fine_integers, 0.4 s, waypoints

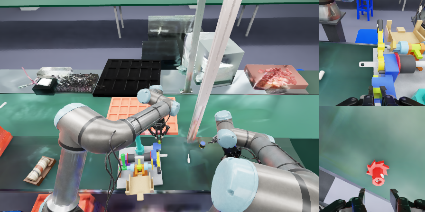R 349 -370 84, -42 -35 -84, 65 -76 -1, 46. L 474 40 99, -67 -9 -73, -14 99 0, 14. Camera -59 10 974, 68 4 -73, 5 -100 0
34861,-37047,8351,26693,9889,-7883,4623,47396,3982,9883,1679,-23890,606,1409

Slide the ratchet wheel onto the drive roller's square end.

34937,-37466,8310,26642,9963,-7950,4578,47385,3981,9875,1681,-23890,604,3
